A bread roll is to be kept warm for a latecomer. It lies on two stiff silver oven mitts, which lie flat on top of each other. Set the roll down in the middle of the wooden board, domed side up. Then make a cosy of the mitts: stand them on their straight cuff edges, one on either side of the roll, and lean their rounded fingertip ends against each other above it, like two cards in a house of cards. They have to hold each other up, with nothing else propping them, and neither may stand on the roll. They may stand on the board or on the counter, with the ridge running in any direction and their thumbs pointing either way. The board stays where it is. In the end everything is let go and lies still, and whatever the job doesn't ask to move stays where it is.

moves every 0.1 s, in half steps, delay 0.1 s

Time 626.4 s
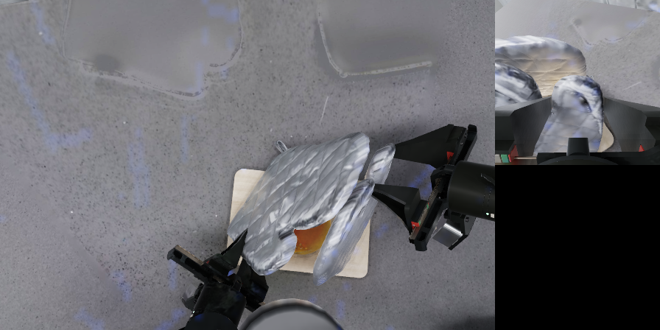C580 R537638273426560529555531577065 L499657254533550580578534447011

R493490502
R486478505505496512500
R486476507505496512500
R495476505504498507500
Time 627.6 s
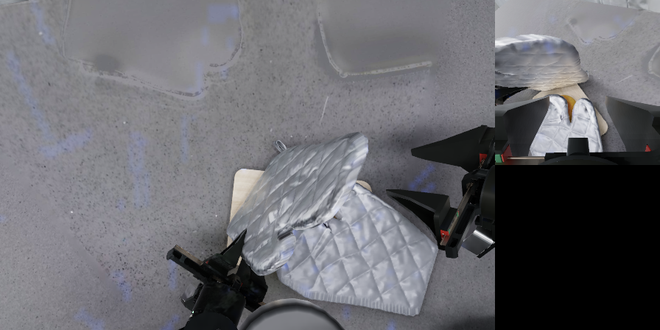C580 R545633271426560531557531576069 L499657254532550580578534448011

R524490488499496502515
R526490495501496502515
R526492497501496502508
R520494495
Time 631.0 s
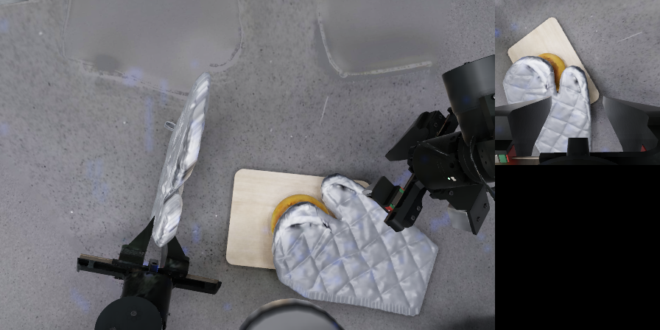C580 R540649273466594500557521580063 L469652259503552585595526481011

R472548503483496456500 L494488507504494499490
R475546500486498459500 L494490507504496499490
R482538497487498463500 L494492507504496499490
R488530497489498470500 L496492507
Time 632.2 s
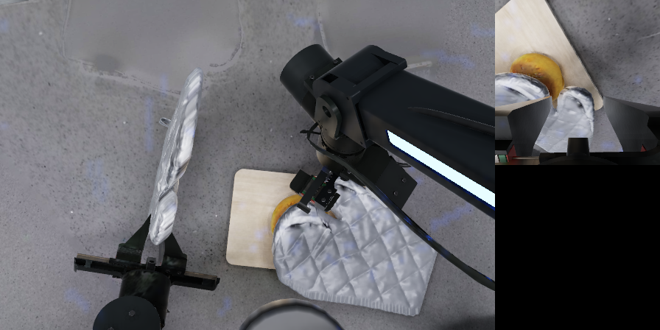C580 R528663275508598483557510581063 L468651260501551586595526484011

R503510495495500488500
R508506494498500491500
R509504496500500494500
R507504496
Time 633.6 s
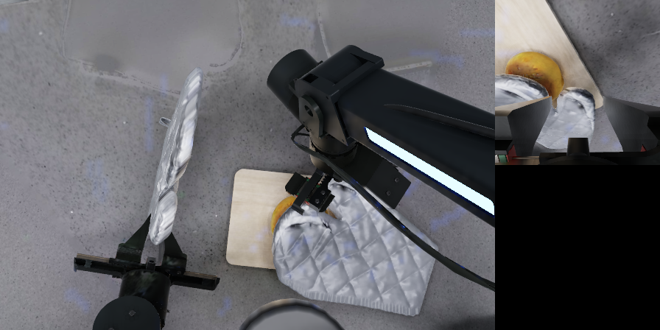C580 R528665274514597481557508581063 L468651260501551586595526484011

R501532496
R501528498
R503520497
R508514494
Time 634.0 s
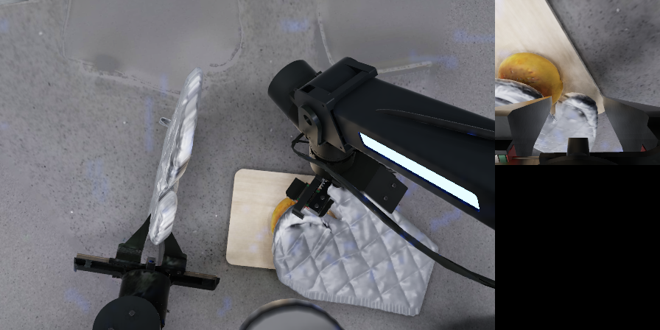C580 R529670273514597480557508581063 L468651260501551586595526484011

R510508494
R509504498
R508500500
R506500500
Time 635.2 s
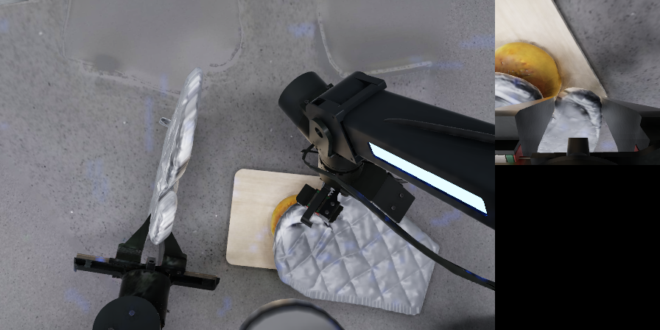C580 R532672270514597480558508581054 L468651260501551586595526484011

R499486502502500507490
R502474499504500509490
R504466499503500511490
R505466495501500511490
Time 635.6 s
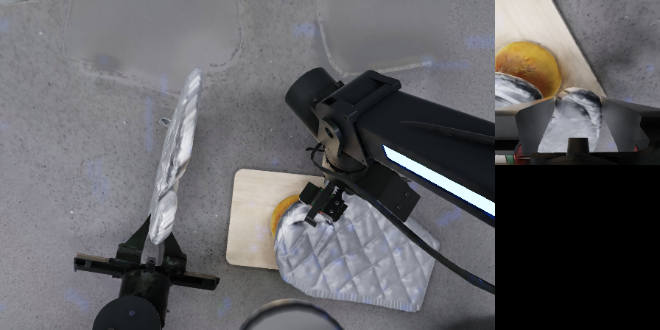C580 R532669271510598483557508582054 L468651260501551586595526484011

R506466493501500511490
R506466493501500511490
R504480493500500506490
R502494492
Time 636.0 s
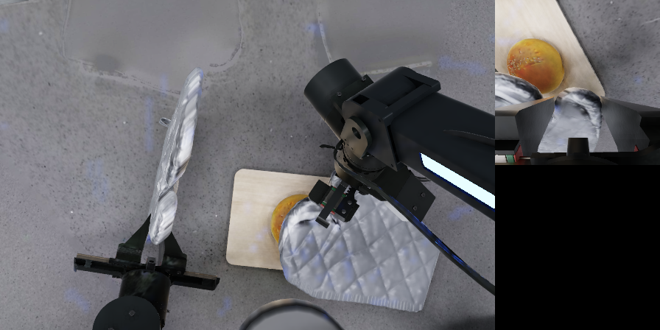C580 R533662271503599486557510582054 L468651260501551586595526484011

R502502492
R499500496
hold
hold
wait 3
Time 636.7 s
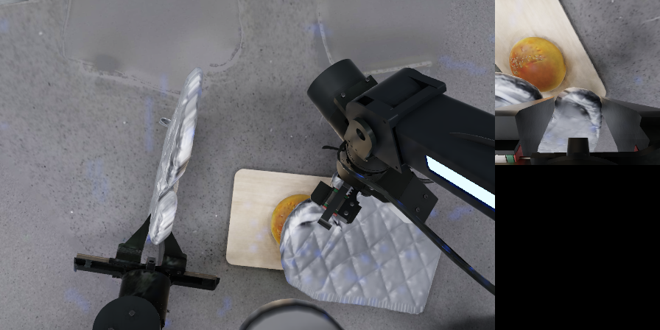C580 R533662270502599485557511582054 L468651260501551586595526484011

hold
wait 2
R502470501502502509490
R506440502506504518490
R506452502505504514490
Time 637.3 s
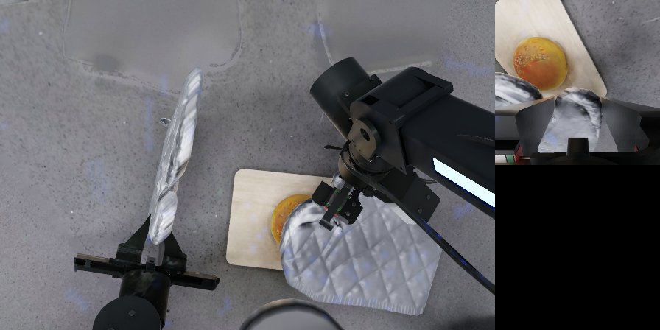C580 R533658270499599486557512581054 L468651260501551586595526484011

R506458500506504516490
R506450500510506525490
R505440505517508536490
R500448508519506538490
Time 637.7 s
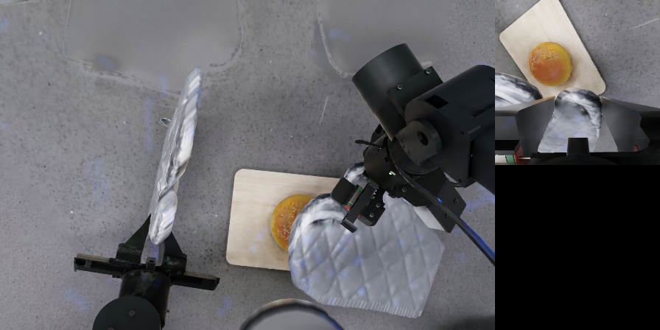C580 R535646270482598494559516580054 L468651260501551586595526484011

R497456510519506538490 L524498496500510500490
R497456512521506539490 L548496492502520501490
R497456512523506539490 L561496487501526502490
R499456512522506541490 L562496485501528502490
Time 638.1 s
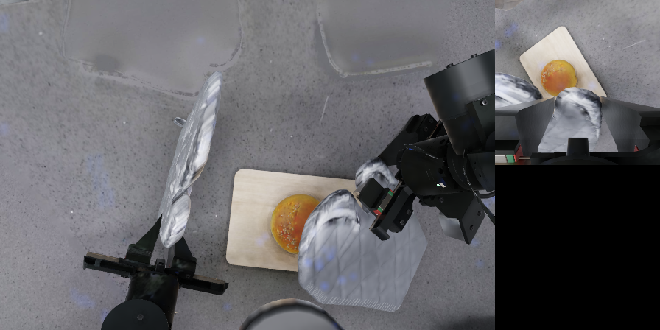C580 R535639270462592505558520579054 L474650259508550586594526477011

R499460512522506541490 L557498486499526502490
R496462514522506541490 L560502485499526502490
R496466514525506540490 L560506485499526502490
R498470514525504538490 L555508488499524502490
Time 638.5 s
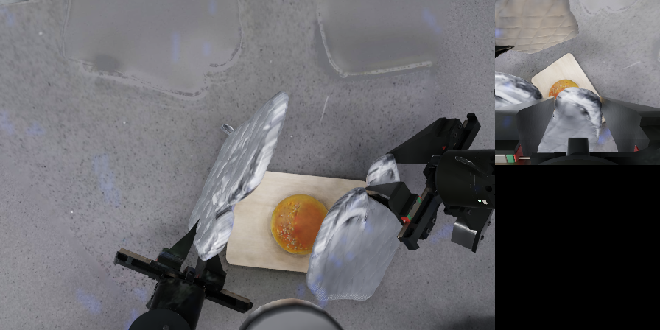C580 R536633271439577519557525578054 L487650256524550583587526459011

R496476514518502527490 L537504493502516501490
R496480514515502521490 L531506494502514501490
R499484510515502521490 L528508495499512502490
R499486510514504518490 L528510495499512502490
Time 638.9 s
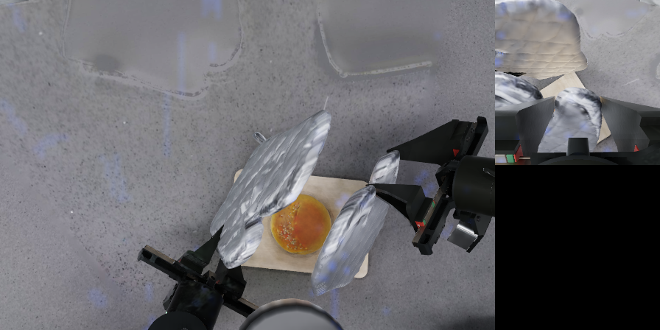C580 R537631272430566526555527579054 L493651255532550581583526451011

R497486510512502516490 L522508495499510502490
R497488510511502511490 L516510494499508502490
R495492509508502508490 L514510495501506502490
R495494509506500508490 L512512495501506502490
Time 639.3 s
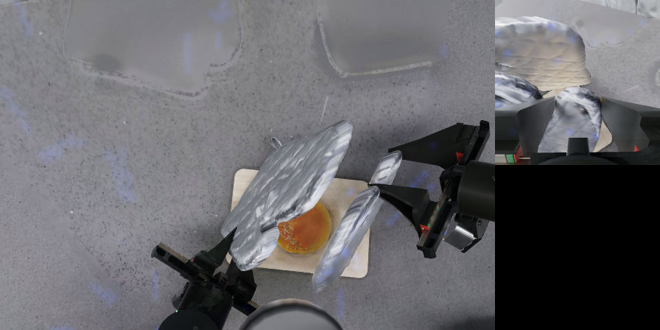C580 R537631272427561529554527580054 L496652255535550579581527447011

R495494509507500506490 L509506498
R496498507505500503490 L506508500
R494502509 L505514497501502502490
R495500509 L503510497
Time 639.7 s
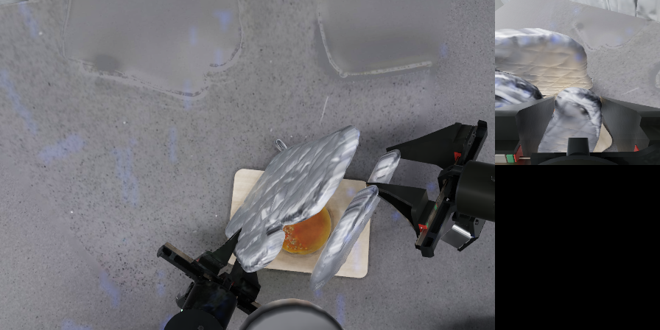C580 R536631272426560530554527580054 L498654254536550579580527446011

R497496510
R498494508
R498494508
R500494508 L499504498
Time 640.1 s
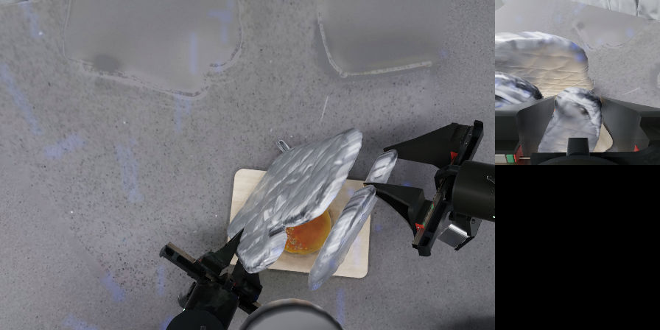C580 R536632272425560530553527580054 L498655254537549579579528446011

R500494508
R499494504
R499496502
hold
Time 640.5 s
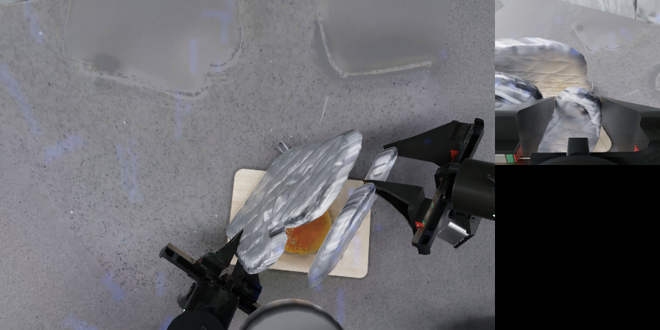C580 R536631273425559531554526580054 L498655254536550579579528446011

hold
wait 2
R499502502498500499490
L502502501
R499504502 L502504499501500502490
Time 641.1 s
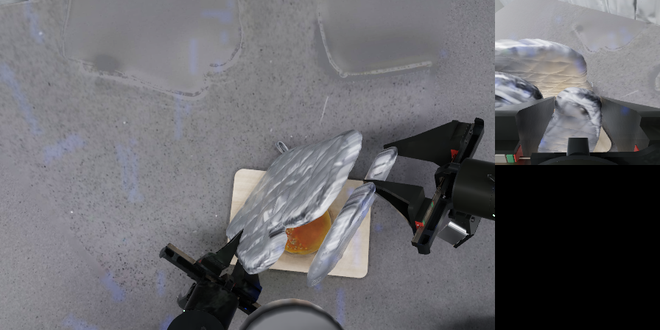C580 R536632273425559531554526580054 L498655254536550579579528446011

R497502503499498498490 L502504501
R497502503 L502502501
R498502501 L502502501
R498504501 L502502501
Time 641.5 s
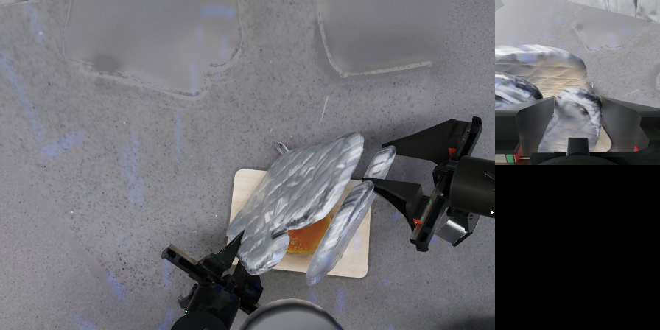C580 R535632274425559530554527580054 L498656254536550579579530446011

R498504501499498498490 L502504501501498502490
R497504503
R497504503499496498490 L502502501
hold
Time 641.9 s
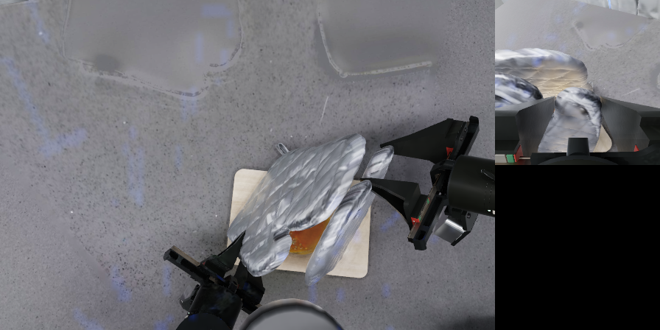C580 R535633274426560529553527580054 L499657253535550579578531446011

hold
hold
hold
L500502500500500500517
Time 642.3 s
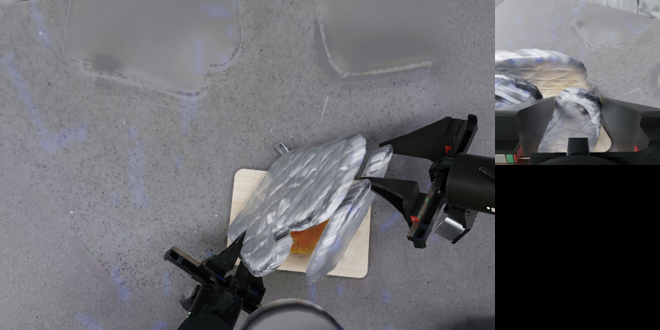C580 R535633274426561528553527581054 L499657254535550580578531446011

L500502500500500500517
L500500500500500500513
hold
hold
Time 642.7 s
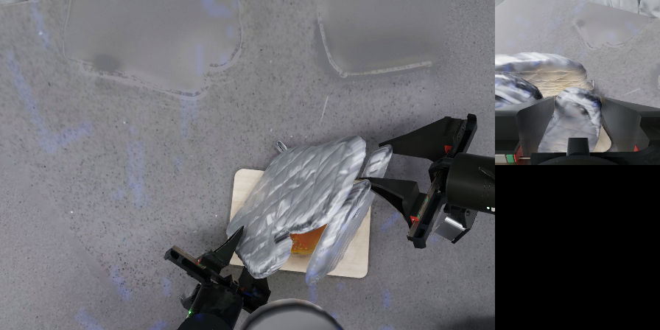C580 R535633274426561528552527581054 L499656254535549580579531447026

hold
hold
hold
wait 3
R500500500500500500514
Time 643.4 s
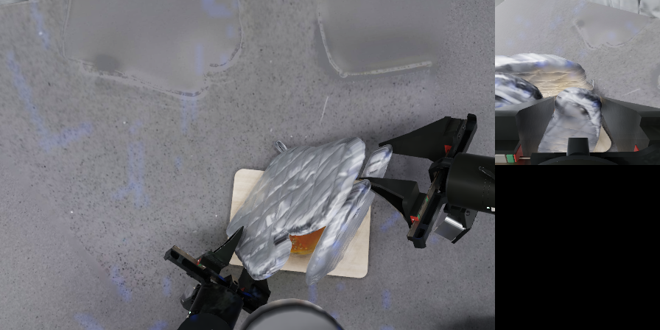C580 R535633274426561528552527581054 L499657254535549580579531446026

hold
R500500500500500500496
R501500498501502498489
R502500501501502498494
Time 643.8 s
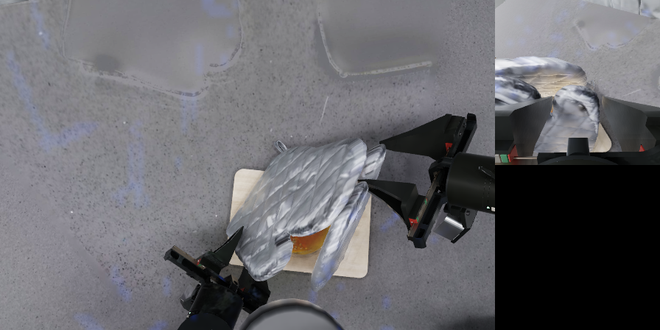C580 R535633274425561528552527581057 L499657254535550580578531446026

R502502501
R502504501
hold
hold
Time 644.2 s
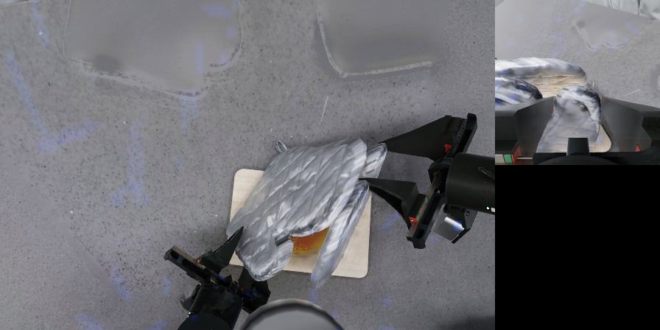C580 R535633274426561528552527581057 L499657254535550580578531446026

hold
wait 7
R502500499500500500506
R501500498500500500506
hold
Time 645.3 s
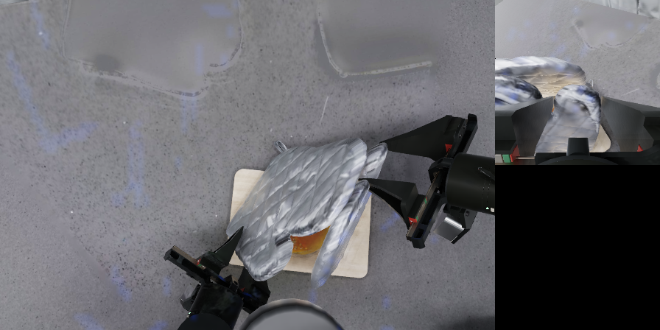C580 R535633274426561528553527580060 L499657254535550580578531446026

R498496501
R498496501
R498496501
R498496501
R498496499
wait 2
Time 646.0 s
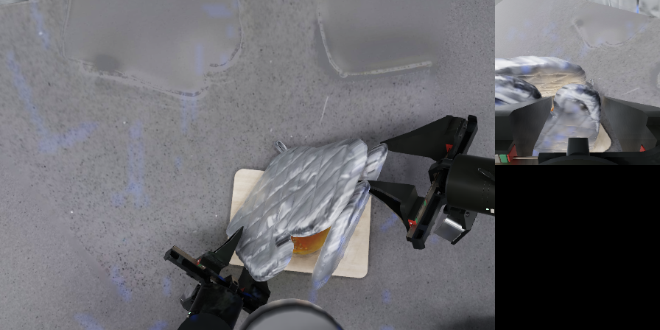C580 R535633274426561528553527580062 L499657254535550580578531446026

hold
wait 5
L500500500500500500495
L500500500500500500495
hold
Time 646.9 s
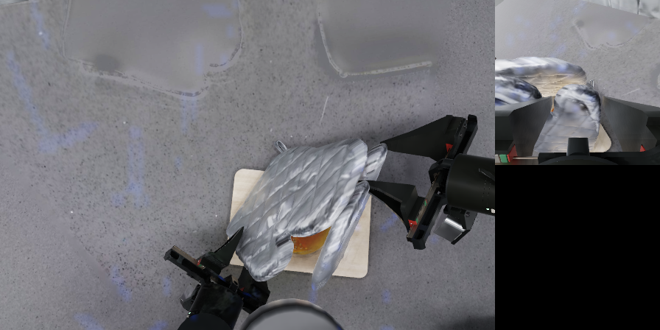C580 R535633274426561528553527581062 L499657254535550580578531446023

hold
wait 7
L500500500500500500495
L500500500500500500495
hold
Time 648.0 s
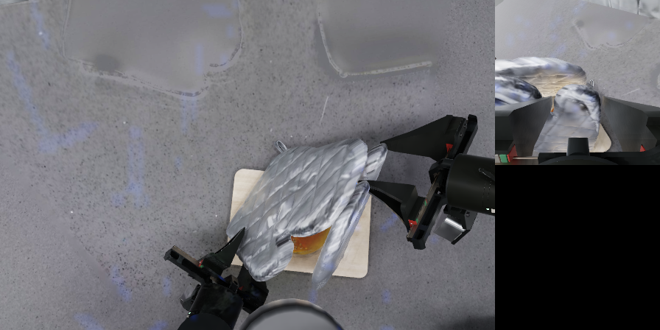C580 R535633274426561528553527581062 L499657254535550580578531446020

hold
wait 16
L500500500500500500494
L500500500500500500494
hold
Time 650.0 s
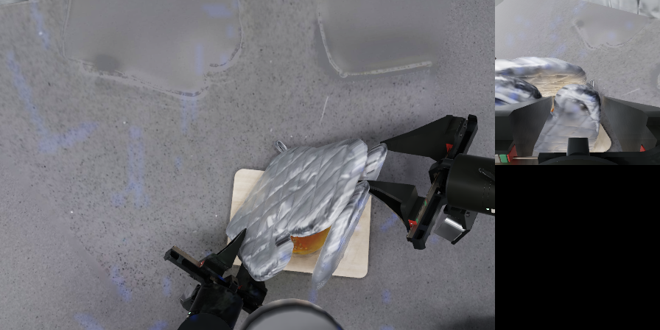C580 R535633274426561528553527581062 L499657254535550580578531446016

hold
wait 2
L500500500500500500495
L500500500500500500495
hold
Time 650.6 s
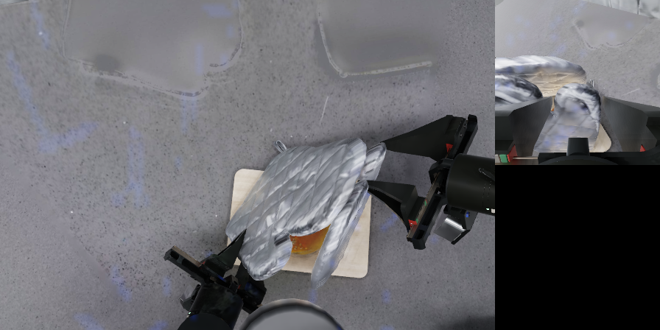C580 R535633274426561528553527581062 L499657254535550580578531446013

L500500500500500500506
hold
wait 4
L500500500500500500490
hold
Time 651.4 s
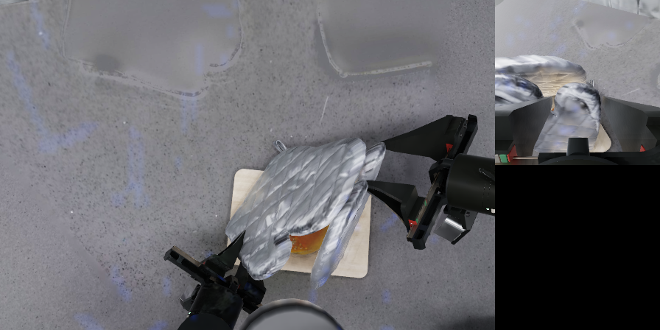C580 R535633274426561528553527581062 L499657254535550580578531446012

hold
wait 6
R504496499
R508492500
R511488497
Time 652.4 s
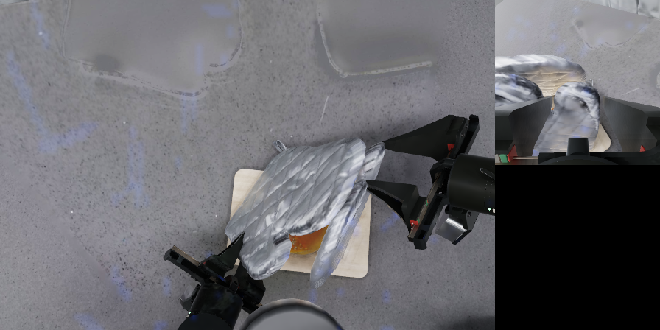C580 R536633274426561529553526580062 L499657254534550580579531447011

R514486493 L500500500499500498490
R522484487
R529482485
R543480478
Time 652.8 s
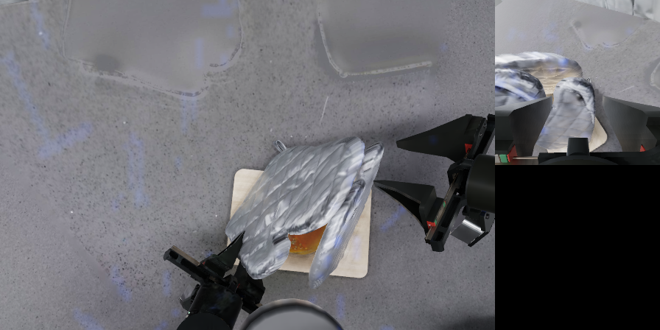C580 R540630273427561530554526580062 L499657254535550580579531447011

R549480478 L500500500
R537486479
R529490483499496502522
R528492489499496502522
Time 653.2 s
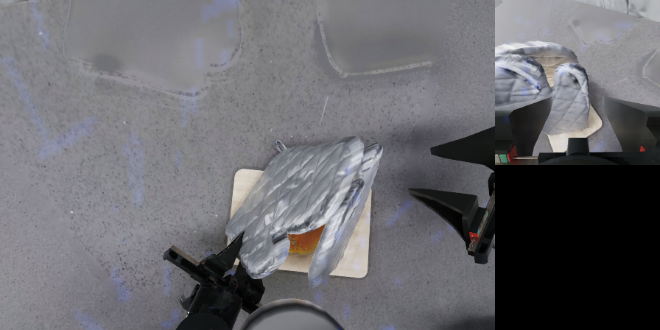C580 R548627271427561530554526580067 L499657254535550580579530447011

R527492491499496502511 L500500500
R521494491
R515494491
R512496493
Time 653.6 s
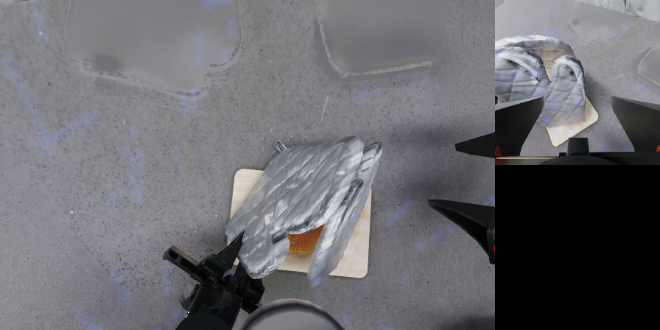C580 R553625270426561529553526580083 L499657254535550580579530447011

R512496493
R512496493
R512494495
R507496496
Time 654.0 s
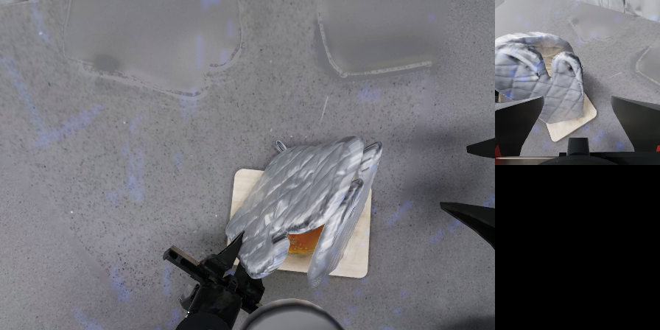C580 R557624269426561529553526581083 L499657254535550580579530447011

R503498497
hold
hold
hold
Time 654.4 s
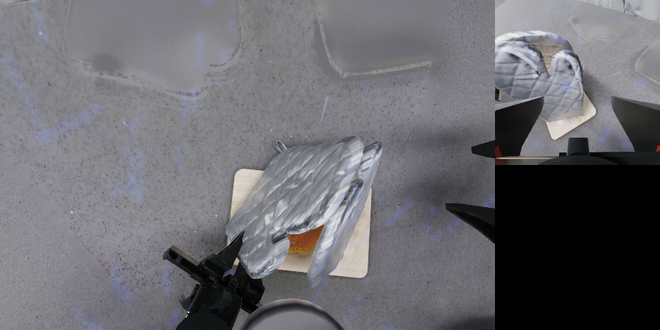C580 R557624269426561529553526581083 L499657254535550580579530447011

hold
hold
hold
hold
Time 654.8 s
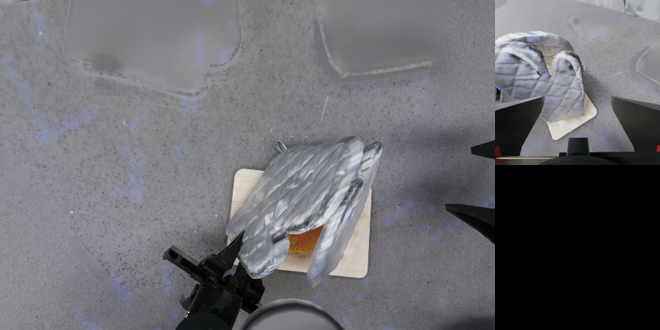C580 R557624269426560528553527581083 L499657254535550580579530447011

L500500500499500498517
L500500500499500498517
L499500502500500500513
L495498503
L497498503
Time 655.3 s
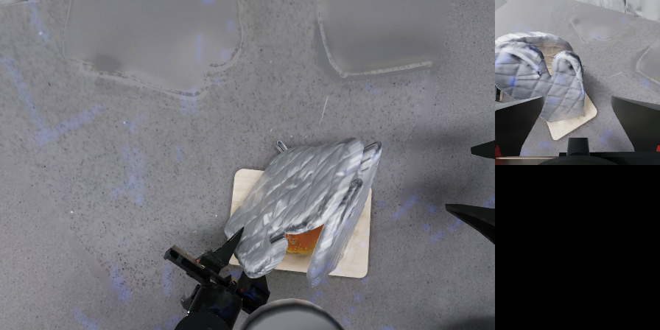C580 R557624269426560528552527581083 L499657253536550579579529446026

L497498503
hold
hold
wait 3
L500500500500500500526
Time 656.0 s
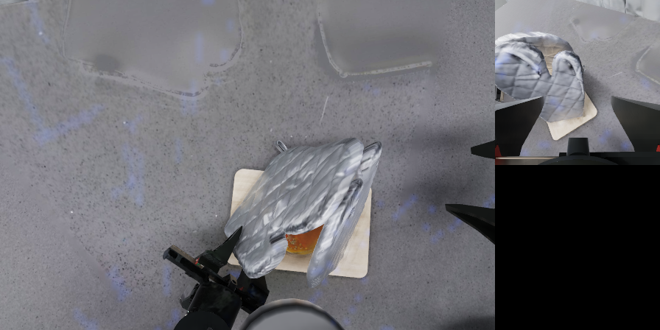C580 R557624269426560528552527581083 L499657254535550579579529446026

L500500500500500500526
L500500500500500500514
hold
hold
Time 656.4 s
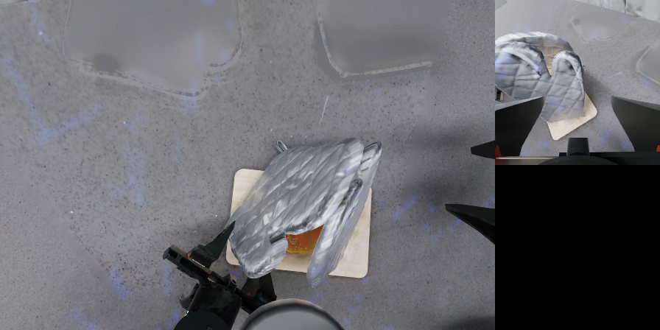C580 R557624269426560528552527581083 L499657254535550579579530446051

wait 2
L494500490496502501500
L487502480491504504500
L482508468486508507500
L479512463483510508500
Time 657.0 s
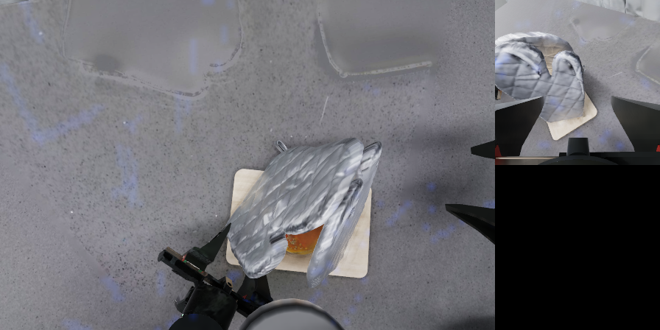C580 R557624269426560528552527581083 L496656252535553577578529445051

L472512459481512507500
L466512458481516509500
L453512475485518509500
L444512491488518505500
